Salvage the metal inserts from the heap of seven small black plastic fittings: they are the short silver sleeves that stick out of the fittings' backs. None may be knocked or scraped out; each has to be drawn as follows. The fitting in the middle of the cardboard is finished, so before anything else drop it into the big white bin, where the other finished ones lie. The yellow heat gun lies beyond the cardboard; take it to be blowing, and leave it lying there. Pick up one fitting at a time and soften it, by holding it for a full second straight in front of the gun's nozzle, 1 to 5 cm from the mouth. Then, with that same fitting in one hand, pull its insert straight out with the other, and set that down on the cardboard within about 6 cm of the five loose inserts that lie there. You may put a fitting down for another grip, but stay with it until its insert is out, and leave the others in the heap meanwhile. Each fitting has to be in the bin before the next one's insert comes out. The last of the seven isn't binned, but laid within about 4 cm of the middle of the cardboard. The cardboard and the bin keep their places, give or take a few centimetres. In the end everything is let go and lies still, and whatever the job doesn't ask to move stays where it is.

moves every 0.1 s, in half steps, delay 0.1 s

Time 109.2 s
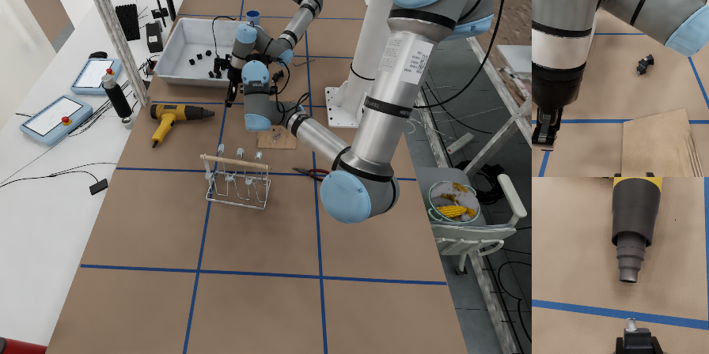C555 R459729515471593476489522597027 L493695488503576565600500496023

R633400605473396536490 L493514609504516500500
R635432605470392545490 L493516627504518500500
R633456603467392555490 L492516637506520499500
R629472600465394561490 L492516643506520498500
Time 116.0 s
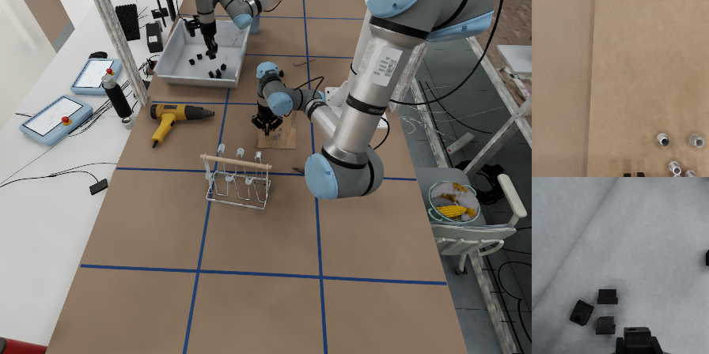C555 R432729596500600500455500589027 L501744482500600500600500496008

R496582502 L498512500
R500548498 L500508500
R502526496 L500504500
R502512496
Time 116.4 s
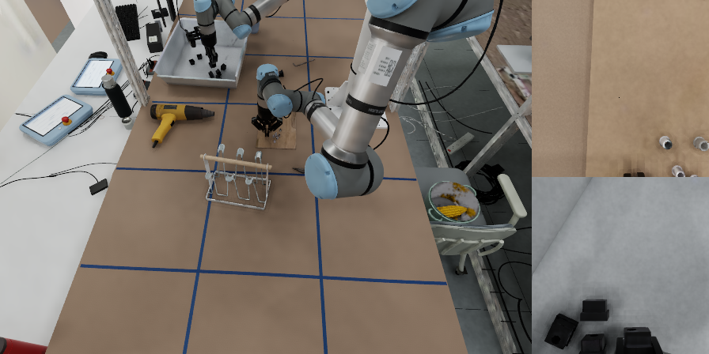C555 R431740597501600501455500590027 L500746482500600500600500496008

R502506496
R502502496
R502502496
hold
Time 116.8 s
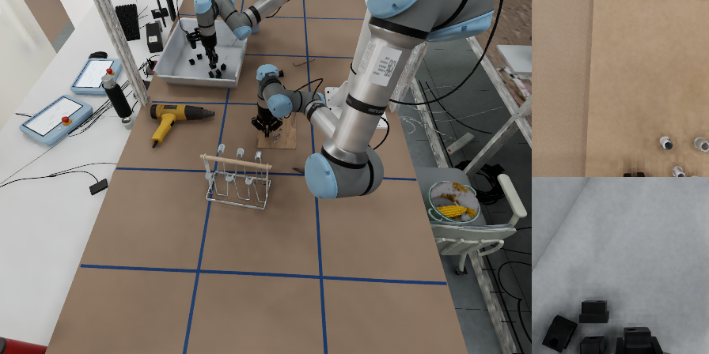C555 R431741597501600501455500589027 L500746482500600500600500496008

hold
hold
hold
hold
R500498500500500500514 L500500500500500500514
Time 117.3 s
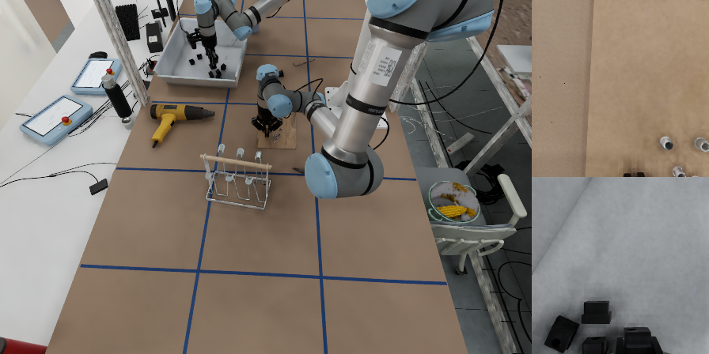C555 R431741596501600501455500589027 L500746482500600500600500496008

R500498500500500500512 L500500500500500500509
R500490500500500500512 L500492500500500500509
R500482500500500500512 L500486500500500500509
R500442500500500502507 L500468500
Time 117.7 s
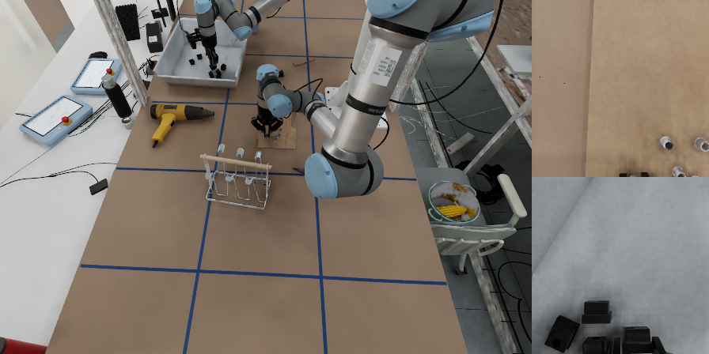C555 R431741596501600501455500589035 L501746482500600500600500496016

R502404504 L500450498
R528366504 L498434498
R556342501 L498426496
R608360497 L496406498506500499500
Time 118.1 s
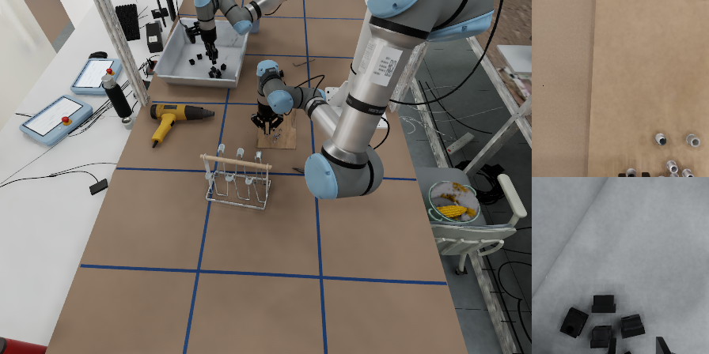C555 R432731595500600501455500589038 L501741482500600500600500496016

R652384493 L494390501512500501500
R688422490 L488374505530500499500
R714454486 L483362509546500498500
R727476483 L477354514562500499507
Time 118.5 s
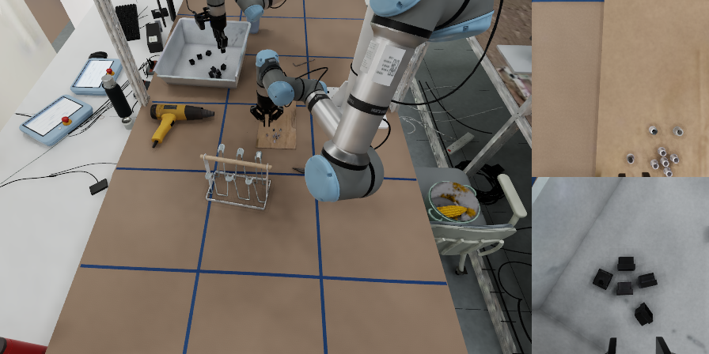C555 R448717594500600501455499589038 L500729482500600506600500496016

R734488484 L473348516574500498507
R735494482 L471346518582500497507
R737496482 L471346516586500497507
R735502482500508500500 L475368514578500497500
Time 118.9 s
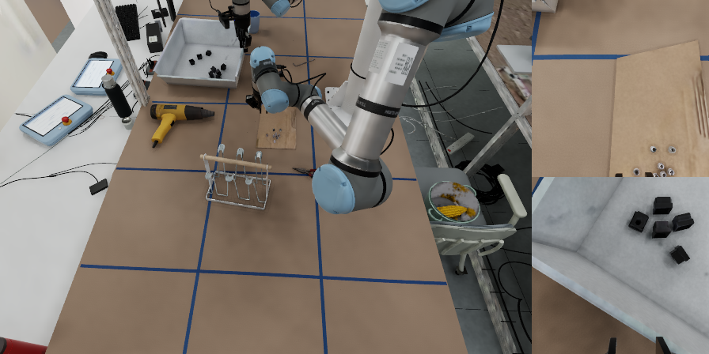C555 R476715591500600501455499589038 L497712485501594534600500496022

R735504482500516500500 L479390508568500496500
R720530485500534500500 L486424501548500498500
R702554487500548500500 L492452499532500497500
R654578491500548500500 L496474496518500498500
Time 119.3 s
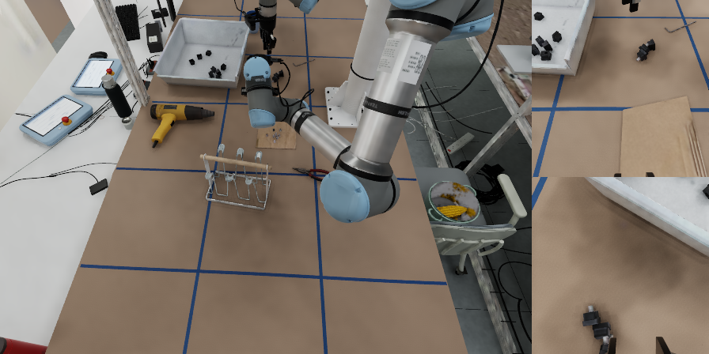C555 R504716589500600501461499592038 L494698487502580560600500497023

R612592493500542500500 L498488496508500499500
R568578496500528500500 L498494496
R538560499500518500500 L498498496
R520540502502510500500
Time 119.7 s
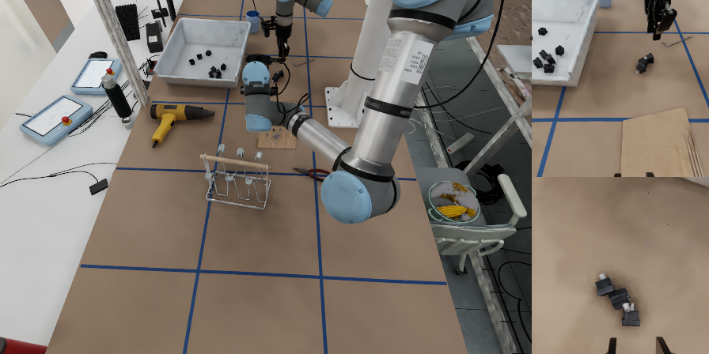C555 R519725587500600501478499597038 L494695487502577564600500496023

R510524503
R504514502
R502508502
R500504502
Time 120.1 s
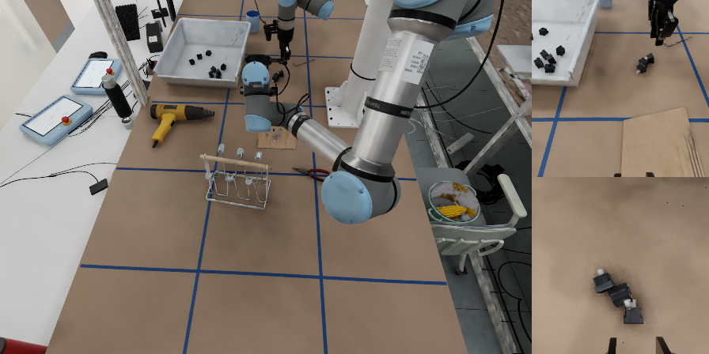C555 R521729587500600501481499598038 L493695487502576564600500497023

hold
hold
hold
hold
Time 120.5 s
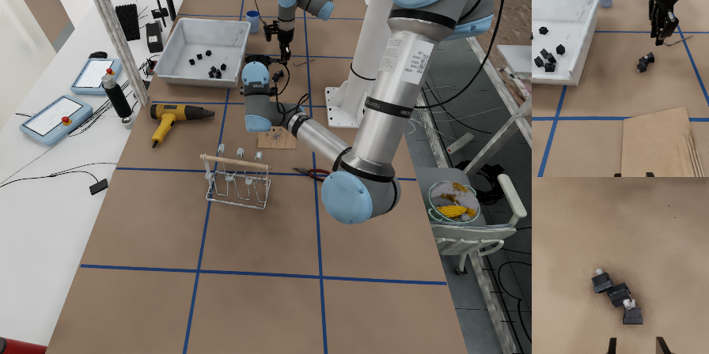C555 R521729588500600501481499598038 L493695487502577564600500497023

R500506500
R500512500
R500534500
R500556500
R500574502
R500586502
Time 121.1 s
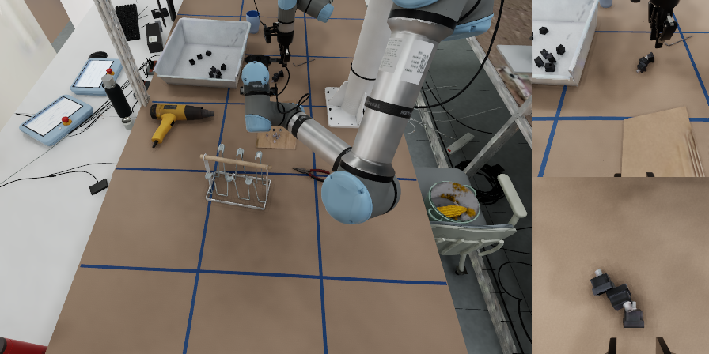C555 R521733588500600501481499598038 L493695487502577564600500497023

R500582502
R500574502
R500558502
R500544502
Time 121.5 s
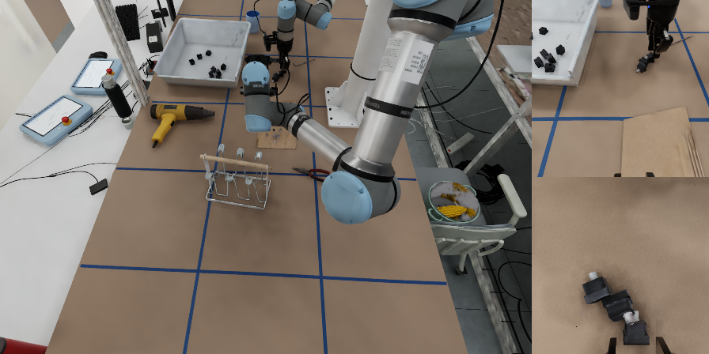C555 R521742588500600501481499598038 L493695487502577564600500497023

R500530500
R500518500
R500510498500500500462
R500504498500500500462
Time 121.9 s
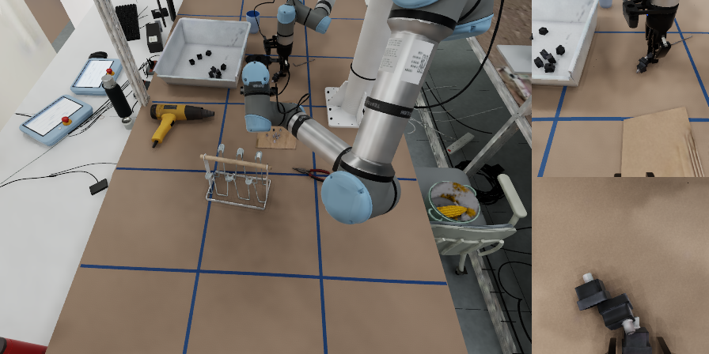C555 R521747588500600502481499598038 L493695487502577564600500497023

R500502498500500500462
hold
R500500498500500500476
R500500500500500500476
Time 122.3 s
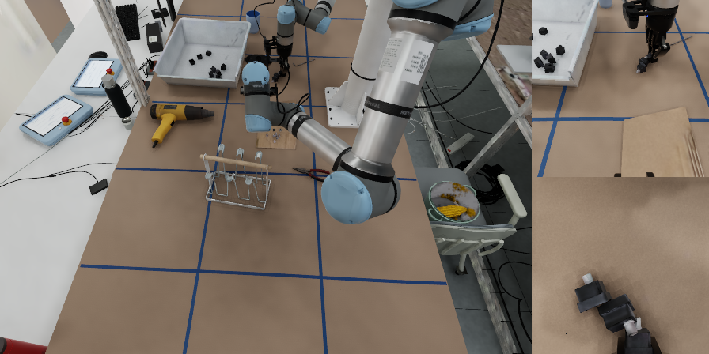C555 R520747588500600502481498598025 L493695487502577564600500497023

R500496500500500500476
R500492498
R500478498
R500466498
R500452498
R500442500
R496426494
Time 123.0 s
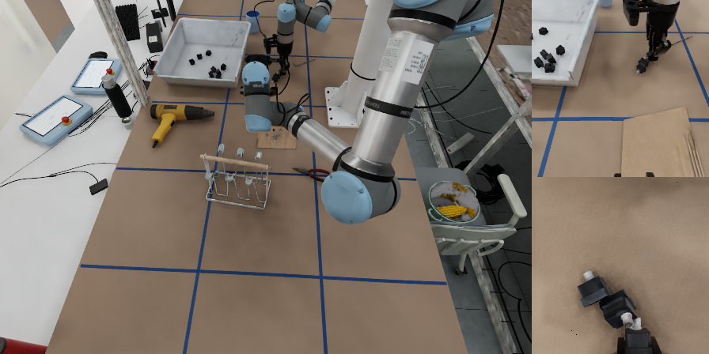C555 R521744588500600502481498598025 L493695487502577564600500497023

R491412491498500502490
R465418461495504506490
R440428431491508511490
R407450391487512517490
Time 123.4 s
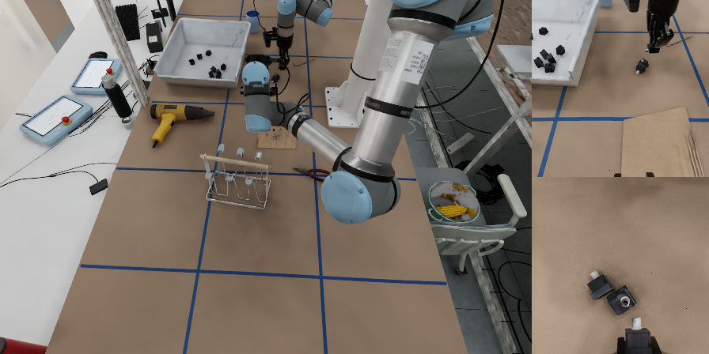C555 R519735586499600501481499598025 L493695487502577564600500497023

R380468360484516521490
R362482339482518524490
R351488326480520526490
R346492318478522526490
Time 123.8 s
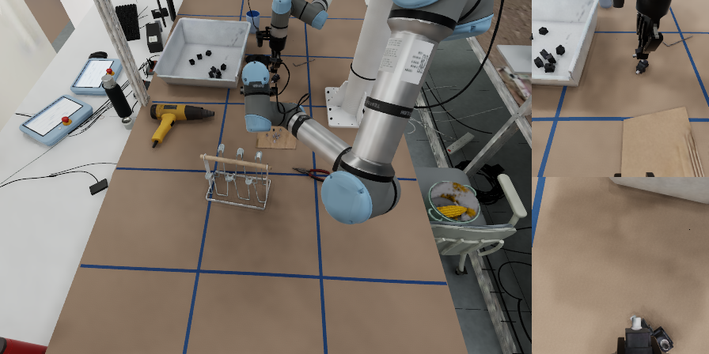C555 R507731571491599495487504599025 L493695487502577564600500497023

R344494316478522526490
R342494315478522526490
R342494315478520524490
R342502315482516522490
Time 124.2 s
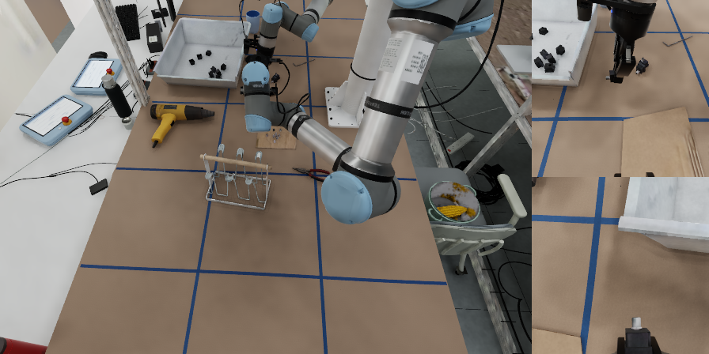C555 R488731549480597488495512599025 L493695487502577564600500497023

R342510315483514517490
R344530318489510511490
R349548324493506507490
R365558351496504504490
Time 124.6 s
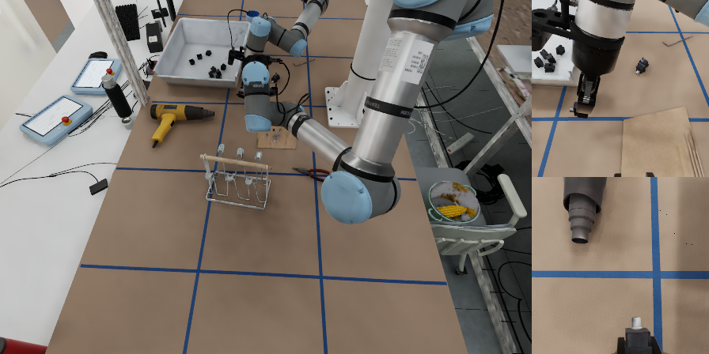C555 R470733526472594483500518598025 L493695487502577564600500497023

R381562378
R409552419
R430540452
R454524474
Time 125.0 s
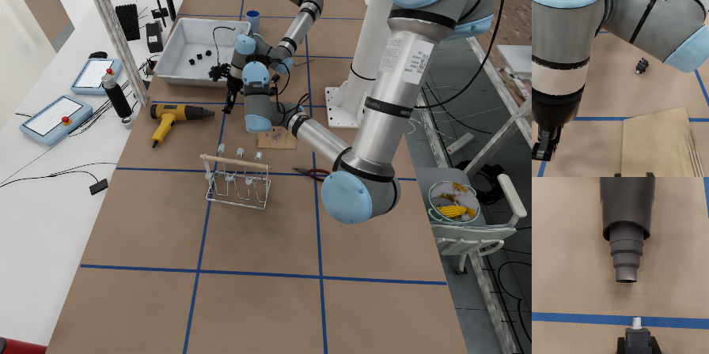C555 R455740511470594482501519598025 L493695487502577564600500497023

R471512488
R482504496
R490500497
R492498499
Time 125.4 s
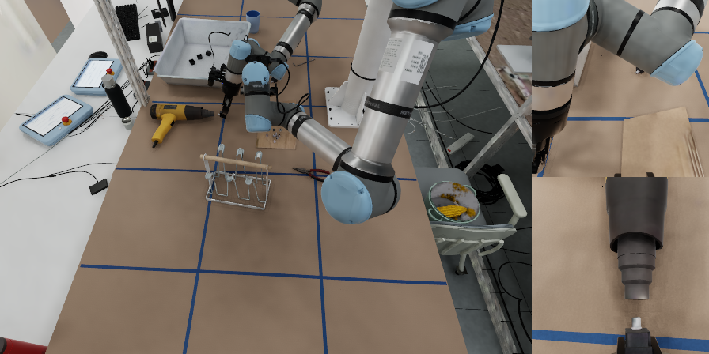C555 R451743508470594482501519598025 L493695487502577564600500497023

R494496499
R496496500
R498496500
hold
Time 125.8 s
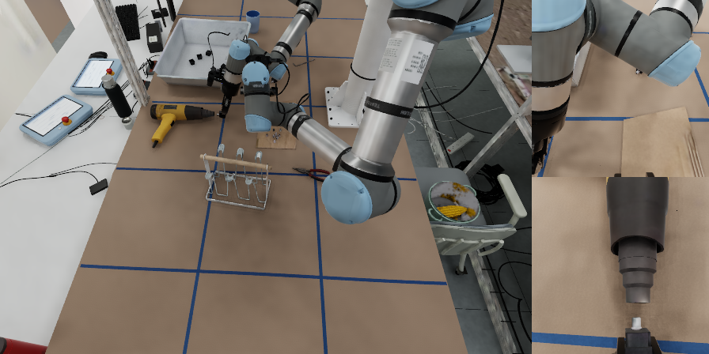C555 R450743508470594482501519598025 L493695487502577564600500497023

hold
hold
hold
hold
hold
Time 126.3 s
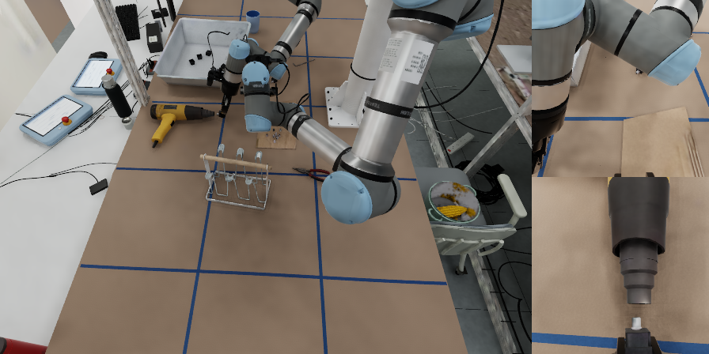C555 R450742508470594482501519598025 L493695487502577564600500497023

R500504502
R500504502
R500504502
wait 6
R504492504
R509484507 L500500502
R531446530498494500490 L499502516502502500500
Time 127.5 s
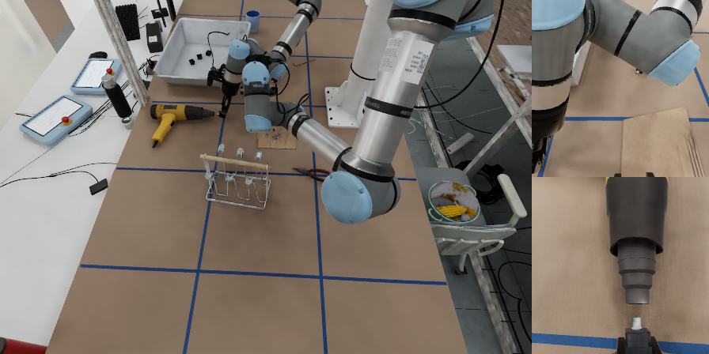C555 R450743508470594482501519598025 L493695487502577564600500497023

R550412550498490500490 L499504530
R575380576492468505490 L495510561502508500500
R592356597487450509490 L495514589504510500500
R606370609480426520490 L493518613504514500500
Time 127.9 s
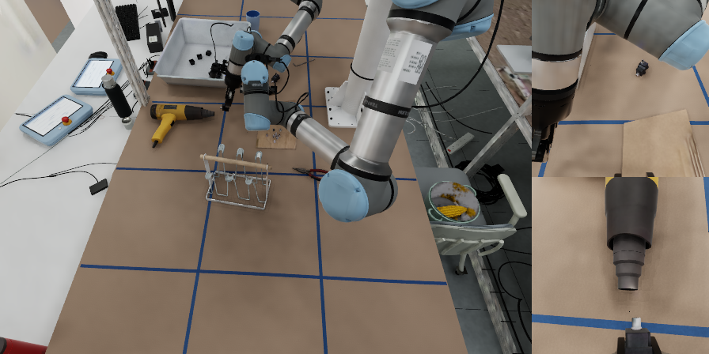C555 R456734513471593479496521598025 L493696490503576565600500495023

R616390617474408528490 L493522631504516500500
R621422620471396539490 L492524641504516500500
R623448620470390545490 L492524645504518500500
R623466622469390555490 L492524647506518499500
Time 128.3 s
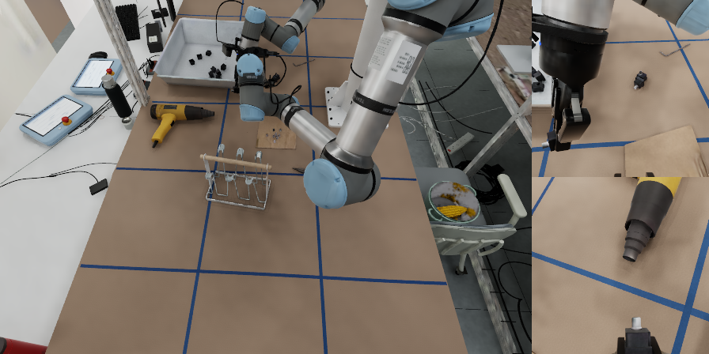C555 R469722527473588460460527588025 L492698505507575566599500489023

R623476622465392561490 L493524649506518499500
R614482615464398569490 L492524647506516499500
R607484605462404573490 L494522647506516499500
R585488579468420569490 L495520629506514499500
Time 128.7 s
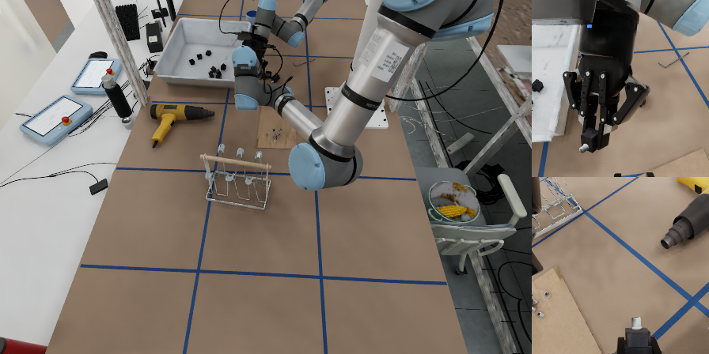C555 R483719541476574437421523556025 L490701522512574567598500482023

R563492559471434563490 L497516611504512498500
R541496537480454546490 L499512578504510498500
R524496520486472529490 L500508552502506500500
R513498511491484517490 L503504530
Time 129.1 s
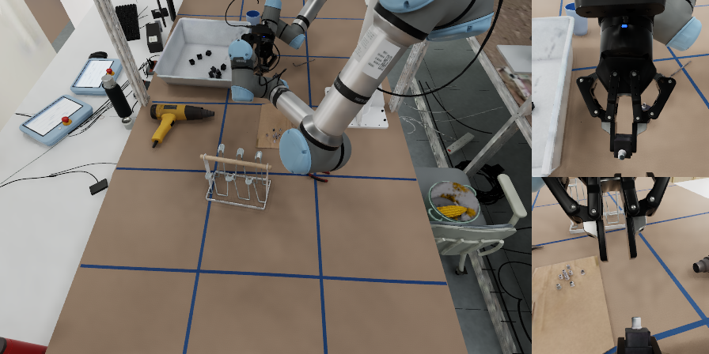C555 R491718549480559422404505529025 L489703535515572567597500478023

R506498503497492508490 L503502516
R504500502498496504490 L503502508
L502502506
L502502504
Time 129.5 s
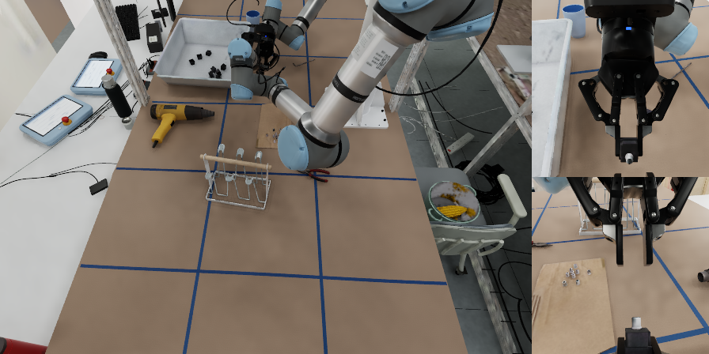C555 R492717550481556420403501524025 L489703538516572567597501477023

hold
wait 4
L500504500502500500500
L502508504504498500500
L505524516506498501500
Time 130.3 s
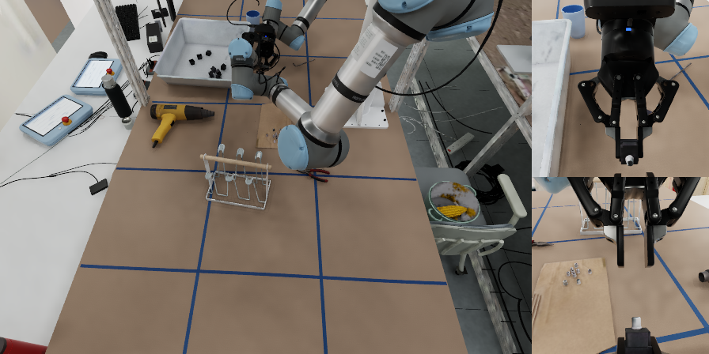C555 R492718550481556420403500524025 L490704539516572568597501476023

L508538527508496501500
L509546539506496501500
L510550547
L510544543
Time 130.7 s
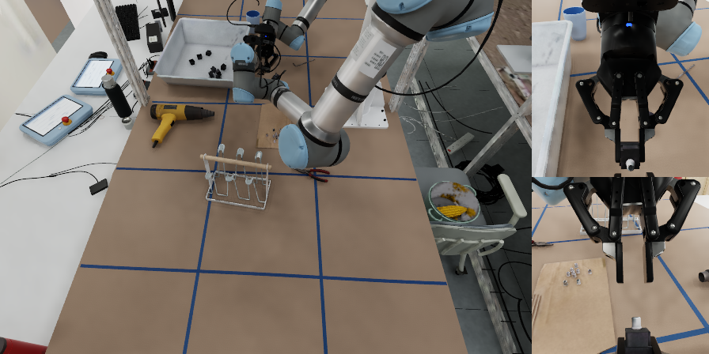C555 R492718550481556420403500524025 L491707541515570570597502478023

L509538537
L506528528
L504520522
L503514514
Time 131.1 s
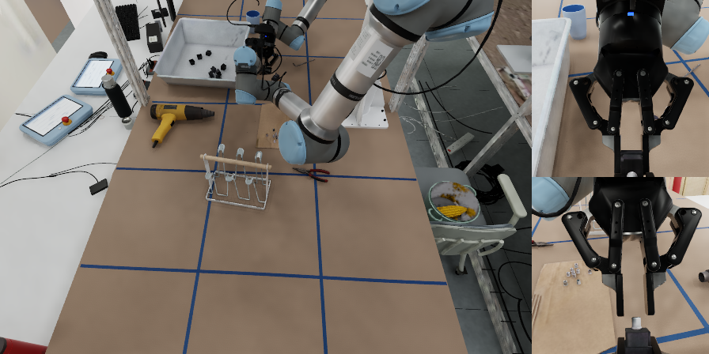C555 R492718550481556420403500524025 L492712546514570570598502478023

L501508508
L500504504502500500477
L500502502502500500477
L500502502500500500477
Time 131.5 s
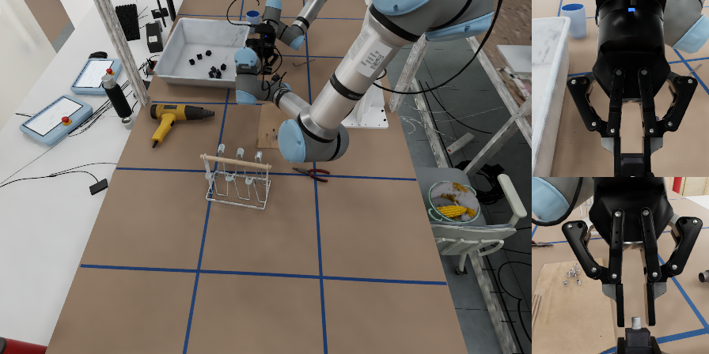C555 R492718550481556420403500524025 L492713547514570570598502478023

hold
L500500502500500500489
L500500500500500500493
L500500500500500500493
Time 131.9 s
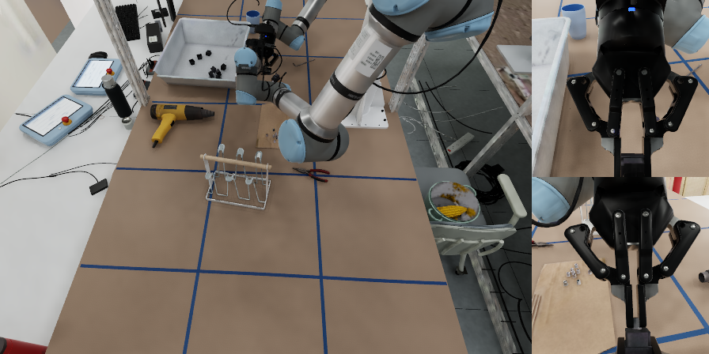C555 R492718550481556420403500524025 L492714547514569571598502478008

L500500500500500500493
L500498500
L500498498
L499494494
L497490490
L497484484
L494478478
L495468462498500500493
L496462448
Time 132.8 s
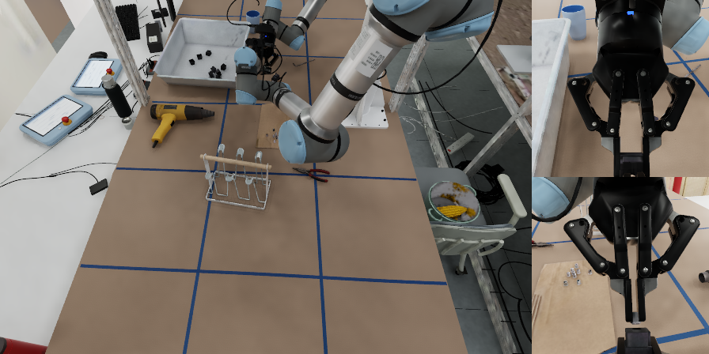C555 R492718550481556420403500524025 L492712546514569571598502478008

R490496503502502498490 L509470421484498499493
R482492506505504494490 L524476400474496500493
R444480521518512480490 L543486370460492501493
R409466536529520465490 L557494347450490502493
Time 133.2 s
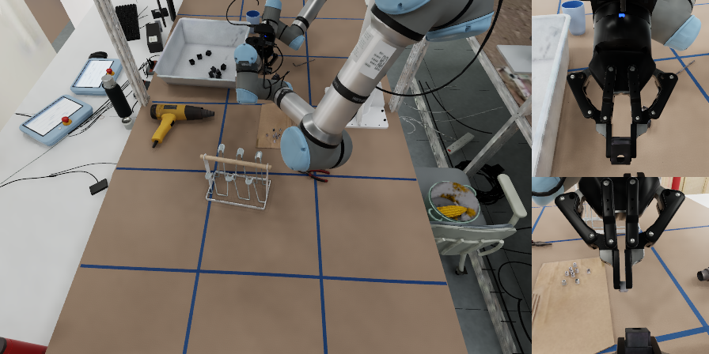C555 R491718550481558421403501524025 L493709538514573567598501479008

R362466556544534452490 L568498328442488505493
R329470571555544441490 L577502317438488505493
R306478581565554438490 L582516312434488506493
R293484588569562436490 L584530308434486506493
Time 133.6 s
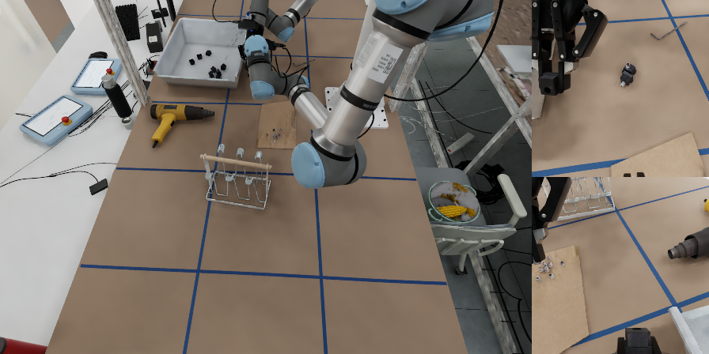C555 R477715556483573434408512537025 L500708519510586550599498484008

R285490592573568440490 L584560306434486508493
R283492595576574443490 L584588306434486508493
R285498594576576451490 L579612317437486509493
R289504592577574459490 L574626327441488509493
